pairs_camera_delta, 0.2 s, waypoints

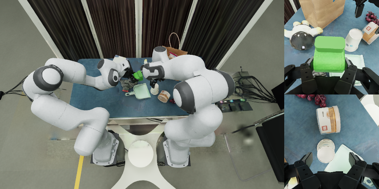R 109 -82 1179, 1 56 83, -63 65 -43, 76. L -48 -137 1203, 63 16 76, 33 84 -44, 58. Camera 1159, 1 -46 -89

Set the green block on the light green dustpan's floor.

R: position x=+34 y=+20 z=+9 rotation rx=+2.0 ry=-4.9 rz=-5.9 | L: position x=+5 y=+11 z=+5 rotation rx=+0.6 ry=+0.8 rz=-0.5 grip=-40
